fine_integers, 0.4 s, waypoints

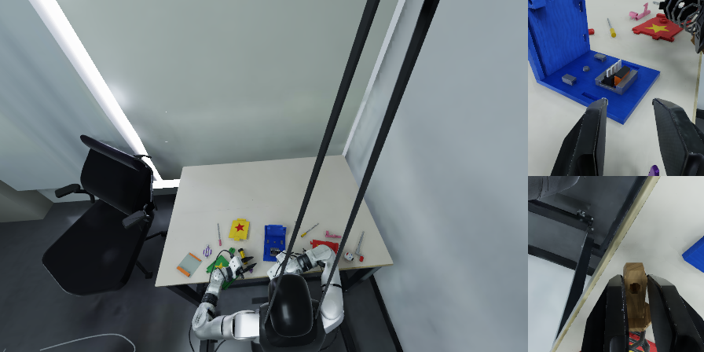R 220 -47 63, 7 -18 -98, 89 45 -2, 12. L 262 115 83, 39 -90 -18, -92 -40 0, 28. Camera -77 75 1094, 65 -4 -76, -9 -100 -2
21997,-4737,6269,15610,25408,-1709,1163,26217,11543,8259,16588,-10886,13853,2766

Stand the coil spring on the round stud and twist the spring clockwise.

21823,2816,9931,14340,29017,3917,0,26204,11524,8270,16585,-10885,13850,2649
